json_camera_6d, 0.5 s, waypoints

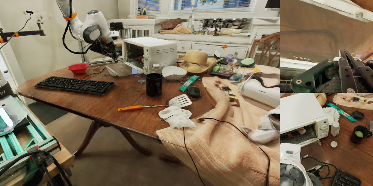R -168 -226 1029, 23 60 77, -78 -36 51, 0. Camera 353, -2 -88 -47
{"arm": {"position": [-0.168, -0.226, 1.029], "rotation": [-0.583, 0.717, -0.382, -0.780, -0.361, 0.512], "gripper": 0.000}}

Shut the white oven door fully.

{"arm": {"position": [-0.265, -0.219, 1.010], "rotation": [-0.661, 0.682, -0.312, -0.721, -0.463, 0.515], "gripper": 0.000}}
